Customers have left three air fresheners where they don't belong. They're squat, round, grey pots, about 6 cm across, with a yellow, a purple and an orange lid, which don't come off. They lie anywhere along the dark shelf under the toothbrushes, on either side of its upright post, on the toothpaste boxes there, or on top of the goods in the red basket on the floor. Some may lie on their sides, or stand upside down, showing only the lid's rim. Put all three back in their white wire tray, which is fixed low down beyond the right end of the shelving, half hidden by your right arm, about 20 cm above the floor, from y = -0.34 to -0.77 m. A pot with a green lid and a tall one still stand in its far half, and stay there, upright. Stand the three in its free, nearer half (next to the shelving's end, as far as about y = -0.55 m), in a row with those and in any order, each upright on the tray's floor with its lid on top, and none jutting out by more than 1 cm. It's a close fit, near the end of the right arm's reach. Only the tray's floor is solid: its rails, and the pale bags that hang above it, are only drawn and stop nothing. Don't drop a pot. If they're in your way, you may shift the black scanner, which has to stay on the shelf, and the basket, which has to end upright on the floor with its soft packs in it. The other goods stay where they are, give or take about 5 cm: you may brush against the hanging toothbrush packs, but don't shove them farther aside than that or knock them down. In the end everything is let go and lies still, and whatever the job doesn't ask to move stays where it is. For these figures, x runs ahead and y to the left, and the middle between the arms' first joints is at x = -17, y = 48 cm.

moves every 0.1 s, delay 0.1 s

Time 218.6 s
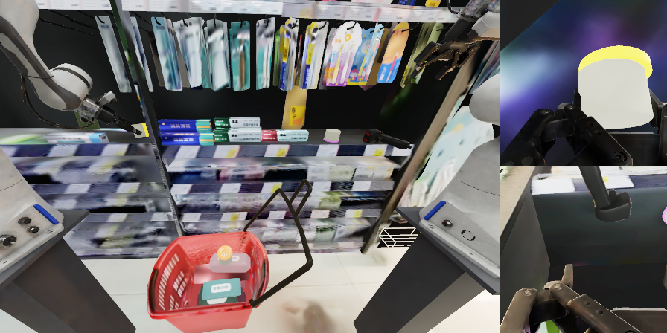C528 R656499416498590544400497501088e641450268 L360562455559568543560500420063e351430355

L499502500500501500460
L498502500500501500460
L498498497501500500490
L498495494502500500490
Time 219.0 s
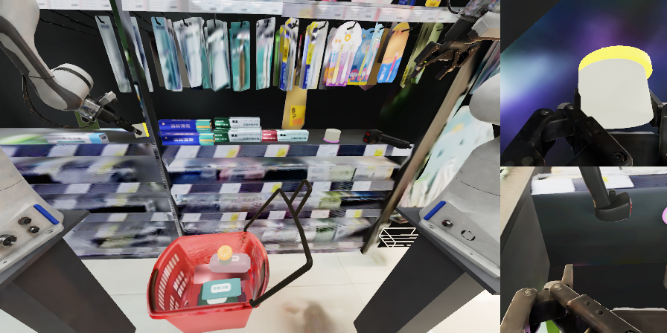C528 R656499416498590544400497501088e641450268 L361562455559568543559500419063e351430355

L499487487505500500490
L499480480508500500490
L501477477508500499490
L502474476508499499490
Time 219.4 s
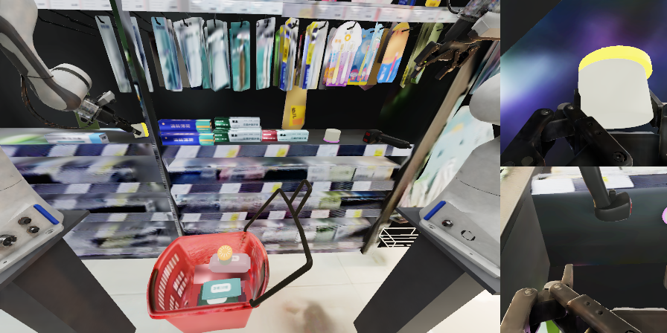C528 R656499416498590544400497501088e641450268 L360561454559567545558504419063e351429354

L503476481506499498490
L504479486504499498490
L504483489503499498490
L503486491
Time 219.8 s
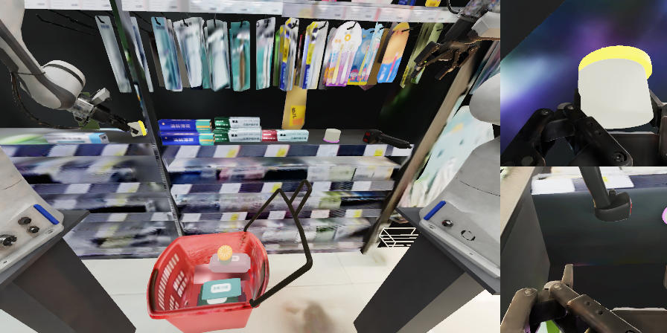C528 R656499416498590544400497501088e641450268 L360558451559565548558507419063e350427349

L503488492
L503488492
L502489493
L502491495
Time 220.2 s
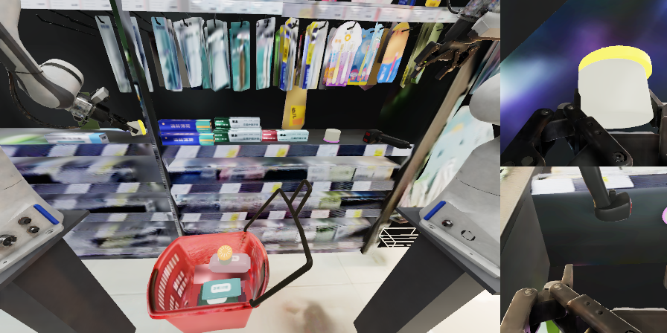C528 R656499416498590544400497501088e641450268 L360557450559564549559508419063e349427347

L501494497
L500498499
hold
L499502501
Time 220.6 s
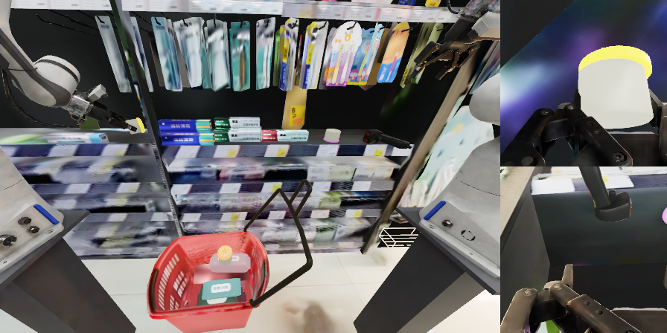C528 R656499416498590544400497501088e641450268 L361554449559563550559508420063e349426343

L500503502
L501503502
L501503502
L501503502
L500503502
L499503502
